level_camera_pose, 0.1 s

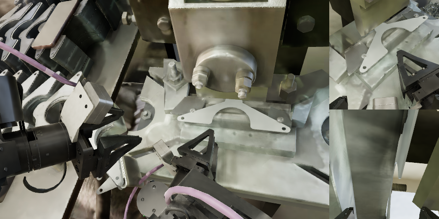R -11 539 264, 51 2 86, -8 -99 7, 45. L -142 384 226, 74 51 44, 52 -1 -85, 58. Camera 606, -16 82 54, 98 19 0
R497635316551502586492401507045 L464596307574551544552499415058

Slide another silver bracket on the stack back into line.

R495628313543502590497400504046
